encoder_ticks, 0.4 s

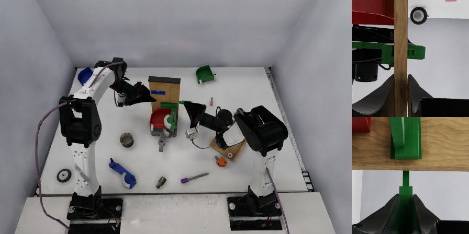R joints 21 119 38 83 -43 -90, 403 -54 128, 43 90 3, -3 -2 100, 11. L joints -10 128 112 -72 45 -96, 416 91 153, -8 -70 -71, 100 -8 -3, 10. Camera -109 9 852, 53 -2 -85, -2 -100 1
2287,3400,2477,2997,1553,1029,11,1935,3505,3328,1230,2558,951,10

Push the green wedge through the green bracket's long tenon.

2293,3408,2508,2973,1494,1024,0,1924,3505,3329,1235,2581,950,0
